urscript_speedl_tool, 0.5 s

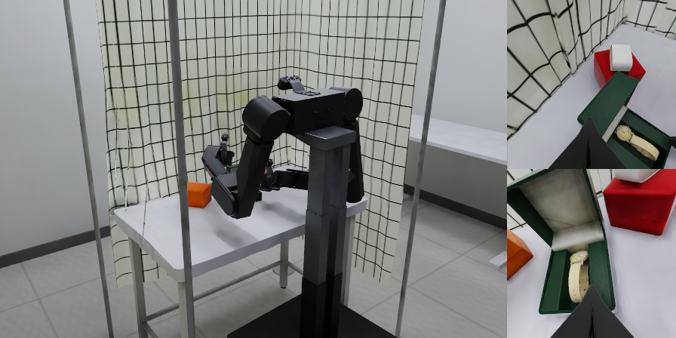R 22 765 1861, -57 50 65, 82 32 48, 0. L -117 666 1914, 28 54 80, 94 0 -33, 0. Camera 834, 0 34 94, 100 0 0

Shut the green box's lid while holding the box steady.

speedl(in_tool([0.000, 0.001, 0.000, 0.00, 0.00, 0.00]), a=5) # right
rq_move(255) # right
speedl(in_tool([0.004, 0.002, 0.008, -0.02, 0.02, 0.01]), a=5) # left
rq_move(255) # left
